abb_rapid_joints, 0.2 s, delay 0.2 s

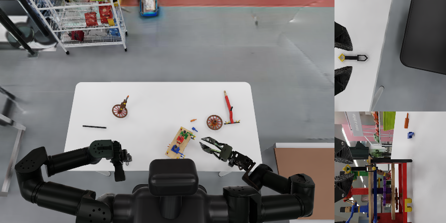R joints -26 -77 84 -100 132 46 -14, 338 -175 136, 49 85 -18, -87 50 0, 18. L joints -111 77 -144 -137 -34 -12 -61, 235 257 75, 0 0 -100, -20 98 0, 29. Camera 29 1 1346, 37 1 -93, 1 -100 -1
T_ROB_R: MoveAbsJ [-26.3,-77.4,84.5,-100.0,132.5,45.9,-14.4], vmax, fine, tool0;
T_ROB_R: g_MoveTo 17.9;
T_ROB_L: MoveAbsJ [-110.7,76.9,-143.9,-136.7,-34.4,-11.6,-61.4], vmax, fine, tool0;
T_ROB_L: g_MoveTo 28.7;

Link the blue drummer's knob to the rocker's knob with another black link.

T_ROB_R: g_MoveTo 18.2;
T_ROB_L: MoveAbsJ [-106.9,73.2,-145.0,-134.3,-37.0,-8.5,-57.4], vmax, fine, tool0;
T_ROB_L: g_MoveTo 29.2;
